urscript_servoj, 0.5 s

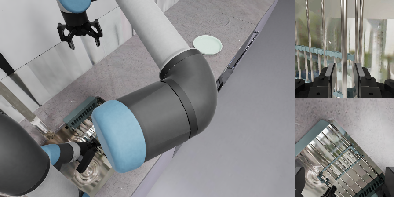R joints -205 -115 106 -81 -90 19, 332 -304 379, 0 0 -100, -68 -73 0, 85. L joints -260 -57 150 -215 -96 99, 182 -95 -12, -1 -53 -85, 0 85 -53, 22. Camera -211 6 856, 35 -45 -82, -79 -61 0
servoj([-3.5693, -2.0147, 1.8549, -1.4072, -1.5697, 0.3246]) # right
rq_move(0) # right
servoj([-4.5319, -0.9966, 2.6237, -3.7471, -1.6725, 1.7258]) # left
rq_move(190) # left

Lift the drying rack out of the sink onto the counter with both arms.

servoj([-4.5311, -1.0000, 2.6210, -3.7405, -1.6730, 1.7270]) # left
rq_move(255) # left
